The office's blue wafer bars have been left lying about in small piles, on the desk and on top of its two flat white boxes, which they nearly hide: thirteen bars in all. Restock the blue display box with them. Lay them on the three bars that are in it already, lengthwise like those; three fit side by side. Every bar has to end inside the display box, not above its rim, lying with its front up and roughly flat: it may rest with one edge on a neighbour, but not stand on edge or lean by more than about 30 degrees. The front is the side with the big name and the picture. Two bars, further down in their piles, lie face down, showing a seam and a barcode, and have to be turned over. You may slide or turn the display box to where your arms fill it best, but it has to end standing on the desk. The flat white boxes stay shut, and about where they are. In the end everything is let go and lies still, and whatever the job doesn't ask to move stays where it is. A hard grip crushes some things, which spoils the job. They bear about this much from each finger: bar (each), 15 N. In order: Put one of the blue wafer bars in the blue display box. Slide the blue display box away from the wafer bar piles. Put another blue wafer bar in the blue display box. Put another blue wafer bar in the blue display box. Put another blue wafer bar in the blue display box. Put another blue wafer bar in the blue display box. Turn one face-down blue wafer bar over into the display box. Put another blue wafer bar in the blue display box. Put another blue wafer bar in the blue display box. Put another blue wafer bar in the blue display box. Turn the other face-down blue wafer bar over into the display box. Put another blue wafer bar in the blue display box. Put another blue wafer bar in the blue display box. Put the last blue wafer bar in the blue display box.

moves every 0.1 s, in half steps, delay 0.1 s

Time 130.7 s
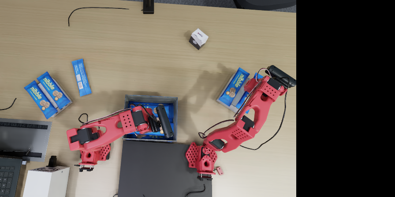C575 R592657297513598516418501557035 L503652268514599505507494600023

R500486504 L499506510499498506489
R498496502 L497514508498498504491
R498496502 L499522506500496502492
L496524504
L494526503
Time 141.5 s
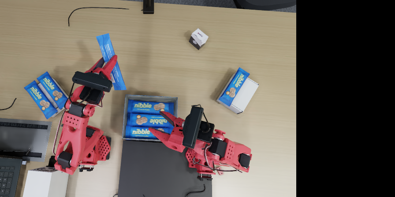C575 R503619264413537532455461420052 L474614309532521592416552518036

R498478496485504532500 L531468451515522474500
R500478496485504530500 L531472451514524475500
R499476494485502530500 L531476453510526475500
R497476494485500530500 L531478453506528475500
R500476496485500530500 L531480453504530478500
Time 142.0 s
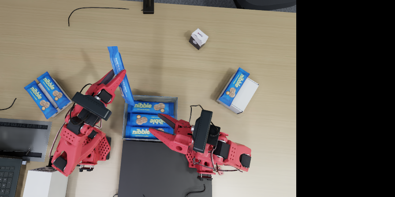C575 R503613262406516531466440428052 L483606296555501583437566541036

R500474496485500530500 L531482451502530480500
R500474496487498527500 L529486453500532480500
R502474496487498527500 L525486451498532482500
R502474496486496525500 L523488451496532482500
R501476494486496523500 L519488452496532482500
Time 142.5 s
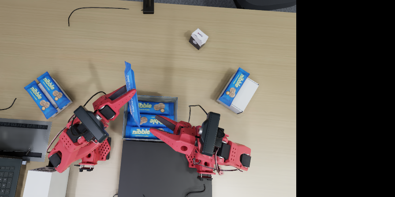C575 R503606261405496530483425436052 L492603283577490563465575555036

R500480496488496521500 L516490456497528486500
R502484498493498515500 L509490471497520490500
R500494498495498509500 L506492475497516490500
R500494500495498509500 L503492474497516490500
R502494500495498507500 L502494478497514492500
